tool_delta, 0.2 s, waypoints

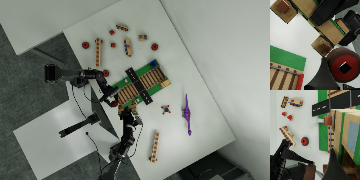R -44 1139 -82, -4 68 73, 38 69 -62, 31. L -136 1136 -37, 38 49 -79, -69 -42 -59, 51. Camera 1331, 0 100 4, 100 0 0

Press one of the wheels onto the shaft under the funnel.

R499499501499499499469 L504502497500501501459
